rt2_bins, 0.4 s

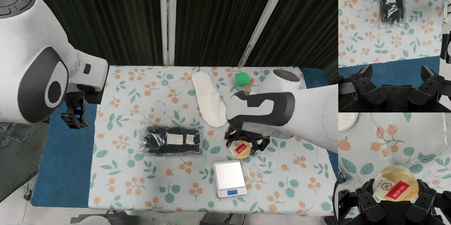R 328 -224 66, -35 11 -93, -25 -97 -1, 72. L 332 243 319, 1 -1 -100, -100 3 -1, 85. Camera 96 25 864, 40 2 -92, 7 -100 2

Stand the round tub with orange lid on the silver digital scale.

0 85 145 111 127 128 128 160 128 128 128 128 128 128 0
